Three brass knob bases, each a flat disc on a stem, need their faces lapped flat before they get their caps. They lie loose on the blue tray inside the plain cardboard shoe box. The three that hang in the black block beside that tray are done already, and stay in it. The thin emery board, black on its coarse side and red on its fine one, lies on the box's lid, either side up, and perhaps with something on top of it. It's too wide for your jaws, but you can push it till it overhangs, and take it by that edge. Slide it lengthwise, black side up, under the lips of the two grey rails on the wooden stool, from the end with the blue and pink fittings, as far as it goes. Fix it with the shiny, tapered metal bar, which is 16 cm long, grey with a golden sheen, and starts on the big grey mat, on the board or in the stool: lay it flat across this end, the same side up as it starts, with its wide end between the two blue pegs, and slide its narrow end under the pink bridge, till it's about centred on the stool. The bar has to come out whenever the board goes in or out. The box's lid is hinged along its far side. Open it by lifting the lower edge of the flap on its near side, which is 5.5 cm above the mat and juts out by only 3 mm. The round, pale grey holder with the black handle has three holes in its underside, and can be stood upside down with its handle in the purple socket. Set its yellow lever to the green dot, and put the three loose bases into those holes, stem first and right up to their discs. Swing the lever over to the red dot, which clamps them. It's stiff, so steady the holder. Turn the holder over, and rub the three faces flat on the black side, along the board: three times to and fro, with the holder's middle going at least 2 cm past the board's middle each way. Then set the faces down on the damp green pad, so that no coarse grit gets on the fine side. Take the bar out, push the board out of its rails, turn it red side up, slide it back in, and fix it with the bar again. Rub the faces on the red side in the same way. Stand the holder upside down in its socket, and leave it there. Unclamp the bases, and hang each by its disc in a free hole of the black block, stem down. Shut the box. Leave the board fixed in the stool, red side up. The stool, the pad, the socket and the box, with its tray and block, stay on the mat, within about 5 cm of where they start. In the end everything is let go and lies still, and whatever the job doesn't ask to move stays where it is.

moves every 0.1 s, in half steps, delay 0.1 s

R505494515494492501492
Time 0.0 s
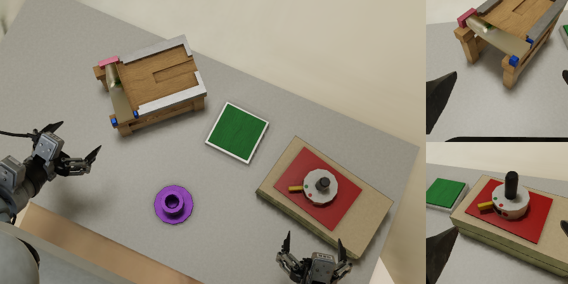C575 R547784280515555582599497484102e518692145 L424786337545557569585498447102e341709215

R511488530488482499493
R527474569480464496475
R533476591471452496479
R548496603471450494466
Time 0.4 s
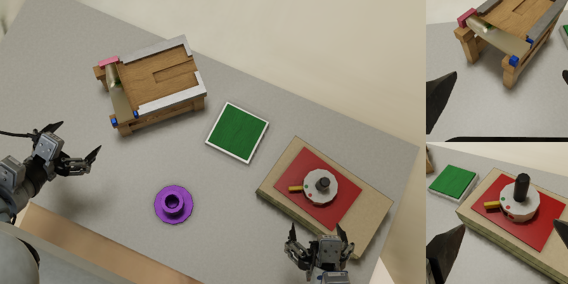C575 R548783287499566575600497503085e532691153 L424786337545557569585498447102e341709215

R543532597469450495476
R538540568476464496479
R532532551483474497490e543534592
R519514531493488499495
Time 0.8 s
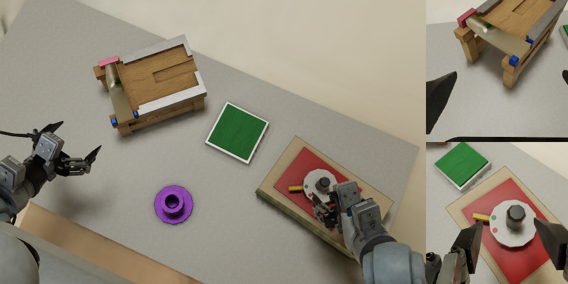C575 R554788302480579558594499535054e556692177 L424786337545557569585498447102e341709215

R509504513
hold
R498504496
R499502498
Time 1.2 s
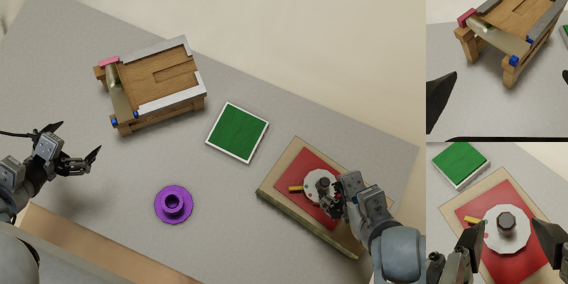C575 R556789305478580556593499537051e558695182 L424786337545557569585498447102e341709215

hold
R498512501
R497526504
R495538507
R494544510
R494546510
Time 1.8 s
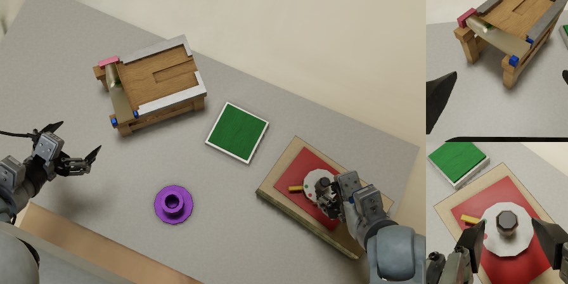C575 R556794306478580556593499537051e557699184 L424786337545557569585498447102e341709215

R494546510
R496534506498502501484
R497522504498502501484
R502510504499500498460
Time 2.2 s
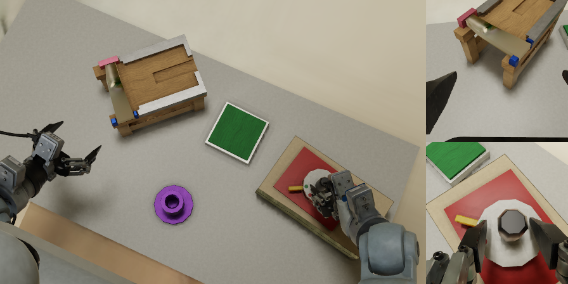C575 R554802308478580555593500537042e555704187 L424786337545557569585498447102e341709215

R501504502500500500461e506494504
R500502500500500500473e506492504
R501502497500500500476
R502502499500500500476
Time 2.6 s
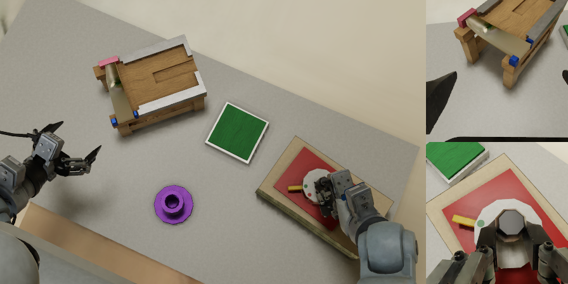C575 R554802308478580555593500537024e556704187 L424786337545557569585498447102e341710215

R502502499500500500476
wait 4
R501484497 L513494498488498499500
R501466497 L524490495479498497500
R489446505508494494490 L551466499461496493500
R476436510515490490490 L567460496442494491500e470564629
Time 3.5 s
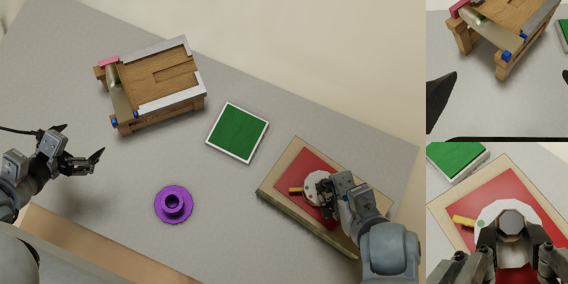C575 R555799307479580555593499537024e556701186 L427787335544567560585490449102e341712219

R444452509531482485490 L583438506440494487500e395540763
R425470510540474478490 L586452489429500492500e405524814
R411488499540470478490 L596454473414500493500e456522823
R411486501542470477490 L599452465399502494500e503524815
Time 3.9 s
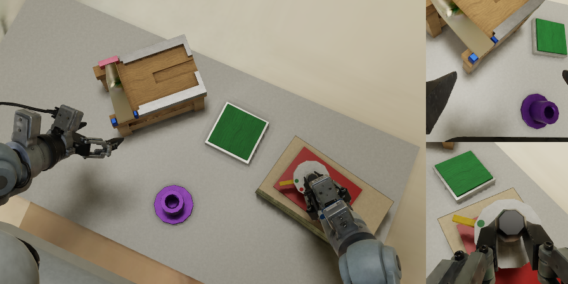C575 R545791309480568570585476547024e556696179 L440781336549577541586466461102e336721244

R414488502542472477490 L601448457388504495500e541518805
R410488502543472479490 L605438455379504495500e563506797
R414488502543472479490 L600430460382506496500e571490772
R419490502543472479490 L594424465386506496500e575478744
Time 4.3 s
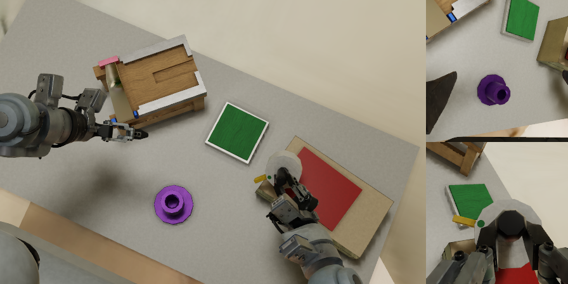C575 R529789310474547584566445551024e551699174 L454779332555583509583447481102e338725275

R422490505542474477490 L572428478407506497500e561466697
R423488507542474477490 L552440492430504499500e543460651
R424484508545474478490 L525462510463500502500e517458599
R428486508545474478490 L502496521
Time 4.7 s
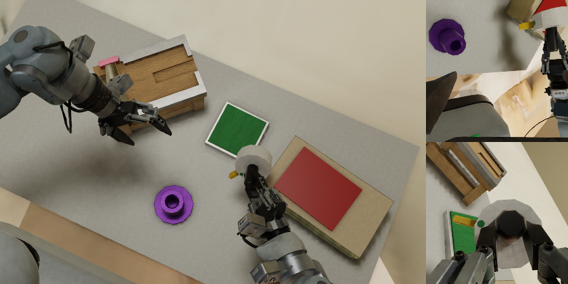C575 R512787311462525589543420541024e544708174 L466770325557576469581442507102e346722302

R428488508544474476490 L497504499
R429486510544474476490 Le486476518
R427484511545474478490 Le484470521
R427484511545472478490e501536562 L496502502
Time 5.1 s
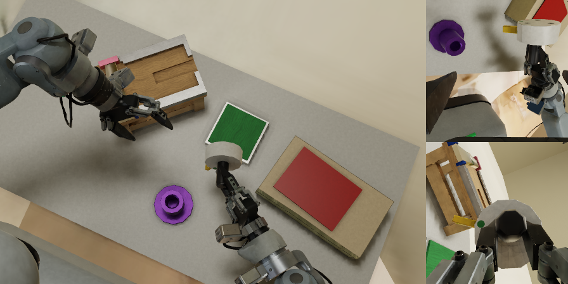C575 R496785312446504584520404518024e538719181 L466769326557576468582443508102e345717308

R428484513544474476490e508530567
R427486511544472476490
R431486509539474481490 Le493484512
R441486511535480481490 Le491480513
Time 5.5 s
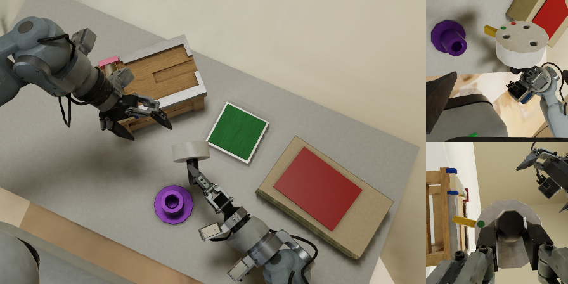C575 R481782314429490570502401488024e537726193 L466769326556576468582443508102e344715309

R462488510527486487490
R475488508517490494490
R490494507507496496490
R495492504
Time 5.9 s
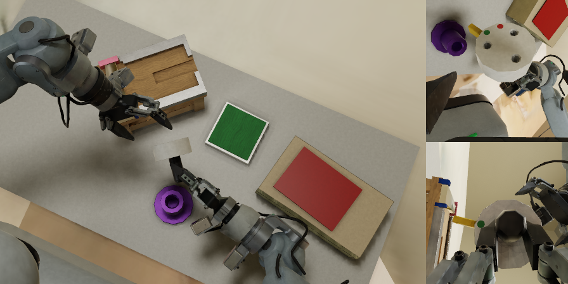C575 R474781315422487561495404473024e537729200 L466770326556576468582443508102e343713311

R498492501
R499492503
R499494503
R499494503
R499494503
R499494503
R499494503
R499494503
R498494501
R498494501
R498496501
hold
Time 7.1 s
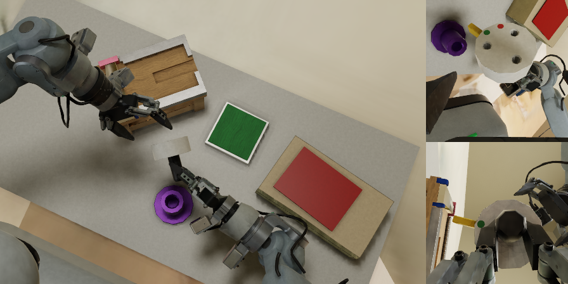C575 R473781316422486561495404472024e537729200 L466770326556576468582443508102e343714311

hold
L509512496
L517524489
L526534481499502498500
L527542478
L529546477496502500500
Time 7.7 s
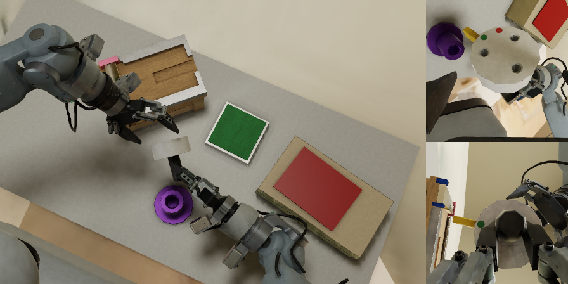C575 R473781316422486561495404472024e537729200 L470774325557576468581442507102e346717310

L529544477
L521534483498502501488
L514522487498502501488e508502503
L505512493500500500460e501496506
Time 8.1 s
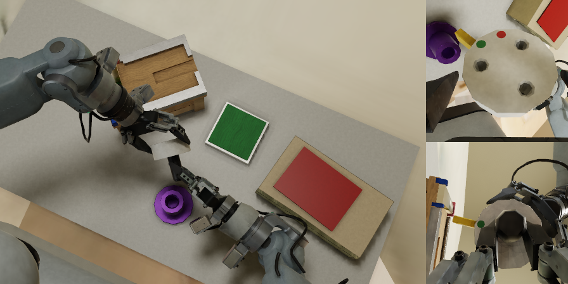C575 R473780316422486561495404472024e537729200 L475782321556575466581443508095e351721309

L500504500500500500460
L498502501500500500460
L500500500500500500460
L500500500500500500460
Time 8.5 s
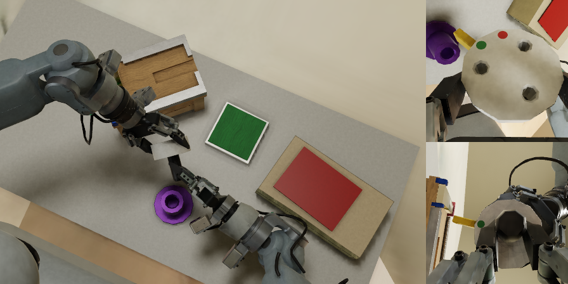C575 R473780316422486561495404472024e537729200 L475783321556575466581443508078e351720309

L499500498500500500460
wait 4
R502500499500500500522
R502500499500500500522
R500500500500500500519
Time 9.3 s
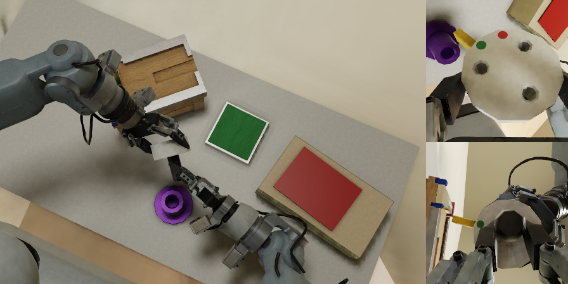C575 R473780316422486561496404472032e537729200 L475783321556575466582443508078e351720309

R503504501499500498507
R503506501
R503506501
R502506499
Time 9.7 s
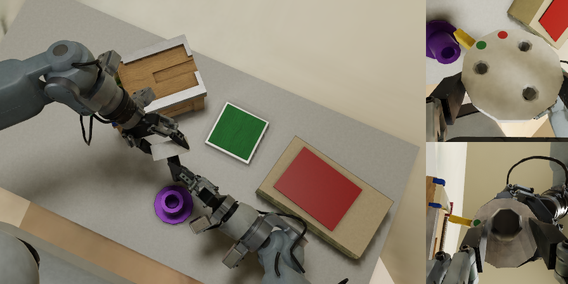C575 R473780316422485560496404471045e537729200 L475783321556575466582443508078e351720309

R502506499
R516510488
R529512477
R557522461496504500500
R574526450495506503500 L501500502502502499490
R580532467484520517500 L499510489522518491490
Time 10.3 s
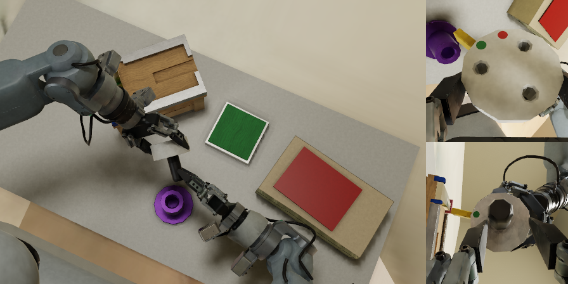C575 R480780310423483561498404471045e538727198 L475783321556576466582443508078e350720309

R578532491473532531500 L500518478541532484490e474484497
R565534497468536538500 L496522460543538483490e466476499
R563536502468540538500 L493524459544538485490
R562532503468540540500 L495522458544538485490
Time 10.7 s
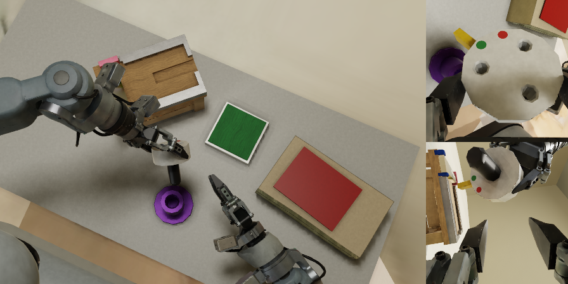C575 R498785309448480583519402489045e534726189 L475787320559578480571438467078e345717309

R560528504467540543500 L496522455543538483490e471474501
R561526506470540544500 L495522458543538483490e471464514
R558522505470538544500e482486458 L492524461545538487490
R556522506469538542500e489482459 L496522460544538485490
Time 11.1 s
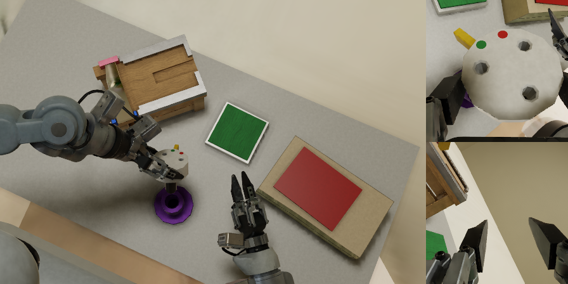C575 R510790311478488597545411499045e527726180 L476790315563577489553447433078e340713308

R554520505471536541500 L496524460543538483490
R552520506470538544500 L491528460542536486490e487474515
R555518508470538544500 L493528459542536486490e491478513
R554514509472538543500 L495524462544538485490
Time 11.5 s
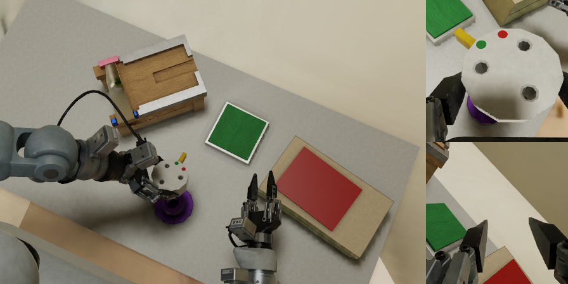C575 R524795312509509599571430499045e524723173 L477793310570571497525471408078e337709309

R556512510473538540500 L492528466544536485490
R555510513474538542500 L490536476532526489490
R558510514474538542500 L491544482520516495490
R561510515474540542500 L496542491508508498490
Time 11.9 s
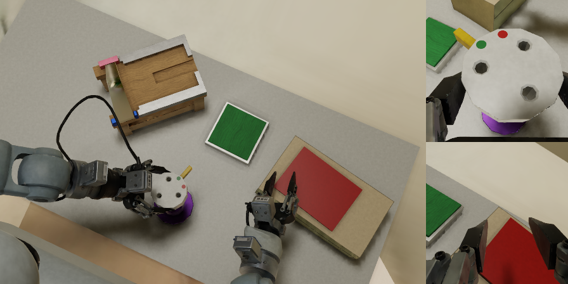C575 R536800314531537588588455488045e520724171 L477797304577564499502497400078e337708309

R564508517474540542500 L498538492
R563504520474538542500 L497522499
R568504520476540541500 L496510497
R571504521475540539500
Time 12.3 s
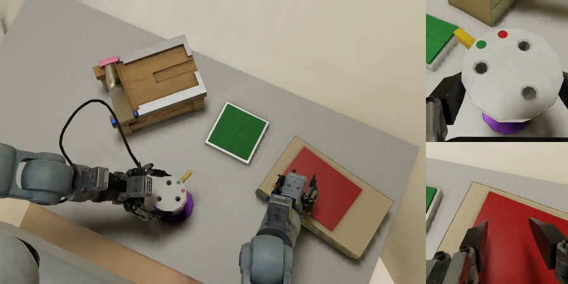C575 R548804315537566565592480468045e517730179 L477803303577564499500499400078e338710309

R572508520473542540500
R570512515472534534500e676442601
R563516509470532535500e650438602
R558512505477526525500e604450580
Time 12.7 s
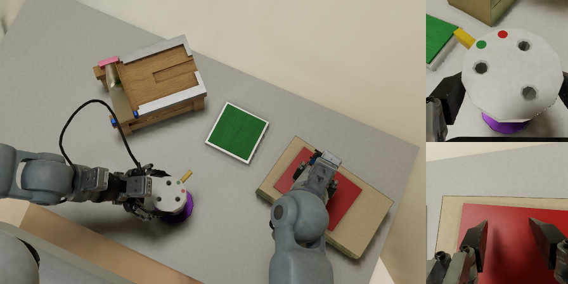C575 R557806319530584544584498446045e533729194 L477803303577564499500499400078e338710309

R550502507486516512500e560468555
R526502503495506503500
R506506499
R503506496
